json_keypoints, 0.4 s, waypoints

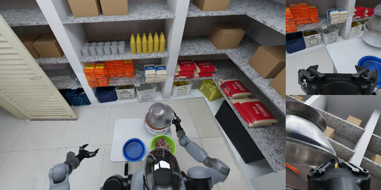R 606 -246 231, 83 24 50, -4 -87 49, 10. L 298 453 266, 73 -33 -59, -40 -92 2, 102. Camera -92 57 1283, 66 -1 -75, -5 -100 -3
{"right": {"points": [506.6, -275.8, 170.8, 606.8, -233.4, 223.5, 605.5, -259.4, 238.3]}, "left": {"points": [210.6, 493.1, 336.8, 273.9, 397.2, 266.8, 322.9, 508.7, 264.3]}}

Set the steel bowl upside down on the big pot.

{"right": {"points": [504.2, -284.9, 135.1, 605.0, -250.2, 191.2, 603.8, -267.8, 200.6]}}
